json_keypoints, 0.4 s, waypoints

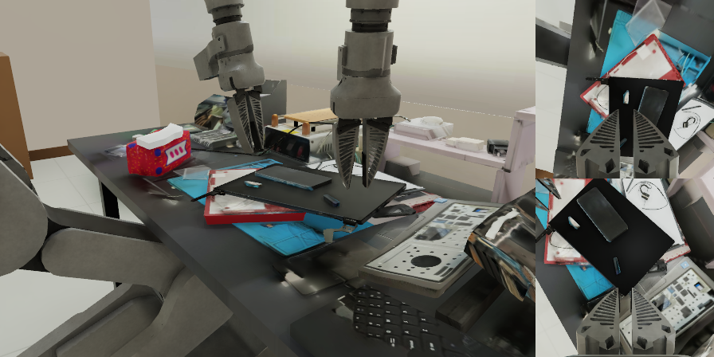R 540 -295 111, 6 7 -100, 89 -46 2, 26. L 492 -47 122, 8 -23 -97, 92 40 -2, 27. Camera 36 -763 356, 53 77 -34, 82 -57 0
{"right": {"points": [532.1, -302.8, 230.1, 519.4, -284.2, 110.0, 559.8, -305.4, 111.1]}, "left": {"points": [482.6, -19.5, 237.9, 513.7, -37.9, 121.1, 470.2, -56.7, 122.0]}}

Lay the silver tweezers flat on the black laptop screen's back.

{"right": {"points": [532.8, -303.3, 230.3, 519.4, -284.4, 110.3, 560.3, -305.8, 111.2]}, "left": {"points": [482.2, -20.0, 240.0, 514.4, -37.0, 123.0, 469.1, -56.8, 123.9]}}
